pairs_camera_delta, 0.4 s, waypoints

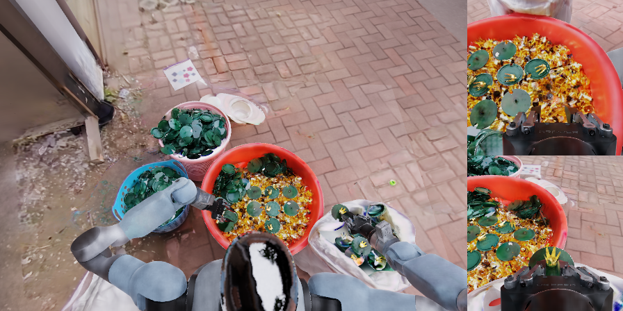R 455 241 1111, -30 -28 91, 89 -42 16, 19. L 0 276 1193, 65 48 60, -33 88 -34, 39. Camera 1694, 2 -47 -88

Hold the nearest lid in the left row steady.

R: position x=+73 y=+32 z=-23 rotation rx=-1.5 ry=+3.1 rz=+11.4 grip=-19 | L: position x=+0 y=+0 z=+0 grip=+1
